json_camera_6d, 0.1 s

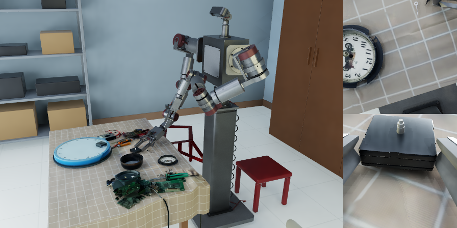R -209 223 2016, -67 58 -46, -69 -26 68, 55. L -39 70 1897, -41 86 29, -4 -34 94, 82. Camera 916, 0 -94 -34
{"right": {"position": [-0.209, 0.223, 2.016], "rotation": [-0.272, -0.775, -0.570, -0.688, -0.257, 0.678], "gripper": 0.055}, "left": {"position": [-0.039, 0.070, 1.897], "rotation": [-0.910, -0.377, -0.174, -0.040, -0.338, 0.940], "gripper": 0.082}}

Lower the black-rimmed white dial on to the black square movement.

{"right": {"position": [-0.191, 0.194, 2.006], "rotation": [-0.260, -0.773, -0.579, -0.726, -0.239, 0.645], "gripper": 0.045}, "left": {"position": [-0.038, 0.070, 1.897], "rotation": [-0.910, -0.377, -0.174, -0.040, -0.339, 0.940], "gripper": 0.082}}
